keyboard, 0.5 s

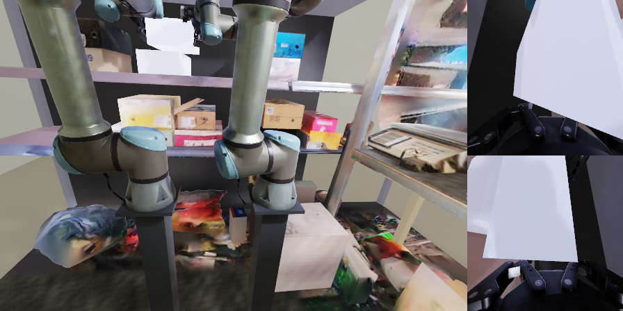R -195 -183 1096, -34 33 88, -2 -94 35, 72. L -407 -185 1117, 24 51 82, 1 85 -53, 72. Camera -2, 2 36 93, 100 -5 0

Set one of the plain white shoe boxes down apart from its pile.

R> d30 r1 w3 x1 L> d30 w1
